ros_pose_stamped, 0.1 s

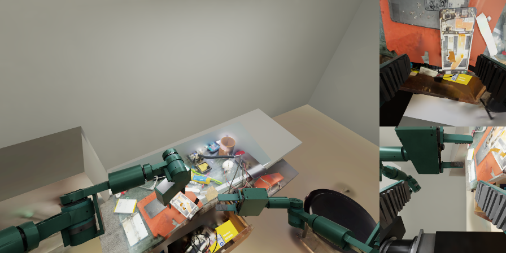R 378 -119 192, 0 100 0, 1 0 -100, 80. L 427 61 129, 1 -1 -100, 74 -67 1, 80. Base. Camera 59 -1 892, 74 0 -68, 0 -100 0
right_pose: {position: {x: 0.3778, y: -0.1186, z: 0.1920}, orientation: {x: -0.707, y: -0.004, z: -0.001, w: 0.707}}
right_gripper: {position: 0.0800}
left_pose: {position: {x: 0.4273, y: 0.0613, z: 0.1294}, orientation: {x: 0.914, y: 0.406, z: 0.002, w: 0.004}}
left_gripper: {position: 0.0800}
base: {forward: 0.0000, left: 0.0000, turn_left: 0.000}

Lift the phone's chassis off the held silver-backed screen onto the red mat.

right_pose: {position: {x: 0.3777, y: -0.1184, z: 0.1921}, orientation: {x: -0.707, y: -0.004, z: -0.001, w: 0.708}}
left_pose: {position: {x: 0.4273, y: 0.0611, z: 0.1296}, orientation: {x: 0.914, y: 0.406, z: 0.001, w: 0.005}}
base: {forward: 0.0086, left: -0.0049, turn_left: 0.007}
